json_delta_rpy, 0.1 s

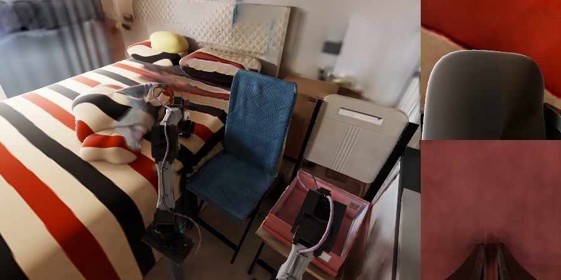R 335 -260 36, 29 -6 -95, -17 -99 1, 10. L 458 482 198, 48 21 -85, 40 -91 1, 86. Camera -329 -175 911, 68 42 -60, 52 -85 0

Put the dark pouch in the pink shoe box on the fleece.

{"right": {"position": {"x": 0.4, "y": 0.0, "z": 0.5}, "grip": 0.10}, "left": {"position": {"x": -0.2, "y": -0.2, "z": -0.6}, "grip": 0.97}}
